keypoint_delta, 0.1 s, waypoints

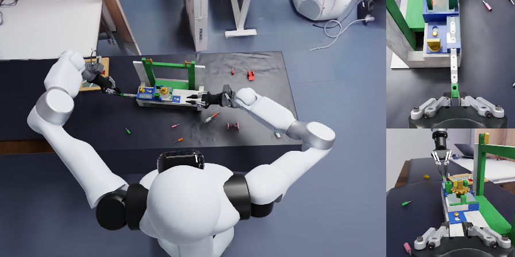R -40 1054 535, -92 34 18, 21 3 98, 23. L -395 1068 574, 42 91 -4, -9 0 -100, 12. Camera 1167, -1 94 34, 100 1 0

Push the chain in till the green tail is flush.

R500501500499500496501500505 L509500500502499511501499487
